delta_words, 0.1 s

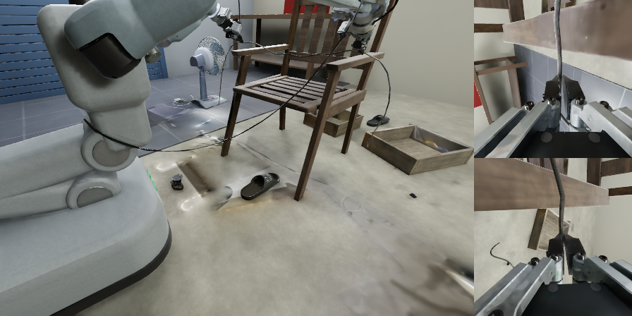R 485 111 919, 48 59 65, 43 -80 41, 5. L 29 112 1401, 58 59 56, -44 80 -40, 5. Camera 783, 0 54 84, 100 0 0

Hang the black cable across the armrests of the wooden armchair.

R right 3 down 11 away 2 tipaway 0 close 5 L right 3 down 12 away 2 tipaway 0 close 5
